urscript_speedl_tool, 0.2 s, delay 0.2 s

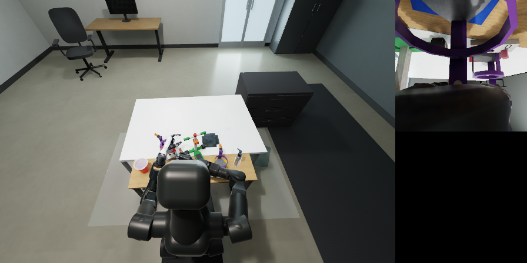R -125 1025 609, -27 58 77, -94 1 -34, 52, tips -55 87 167, -60 155 180, -50 91 113, -69 94 108, -86 95 101. L -125 907 660, 90 29 32, -15 -49 86, 43, tips -5 114 152, -4 178 160, 16 107 102, 27 112 103, 43 113 105. Camera 1141, 0 78 63, 100 0 0

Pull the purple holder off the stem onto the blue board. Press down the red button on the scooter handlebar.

speedl(in_tool([-0.014, 0.012, -0.056, 0.00, 0.00, 0.00]), a=5) # right
rq_move(78) # right
set_thumb([0.000, 0.000, 0.000]) # right
set_index([0.000, 0.000, 0.000]) # right
set_middle([0.000, 0.000, 0.000]) # right
set_ring([0.000, 0.000, 0.000]) # right
set_little([0.000, 0.000, 0.000]) # right
speedl(in_tool([0.005, -0.004, 0.005, 0.04, 0.01, 0.00]), a=5) # left
rq_move(110) # left
set_thumb([0.000, 0.000, 0.000]) # left
set_index([0.000, 0.000, 0.000]) # left
set_middle([0.000, 0.000, 0.000]) # left
set_ring([0.000, 0.000, 0.000]) # left
set_little([0.000, 0.000, 0.000]) # left
